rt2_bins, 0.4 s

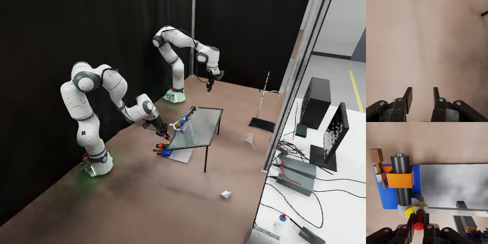R 303 -163 146, 54 5 -84, -13 99 -2, 17. L 380 409 284, -4 1 -100, 3 -100 -1, 36. Camera 954 -1103 1122, -39 70 -60, 88 48 0

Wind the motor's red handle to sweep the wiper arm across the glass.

0 124 115 126 129 128 128 255 128 128 128 128 128 128 154
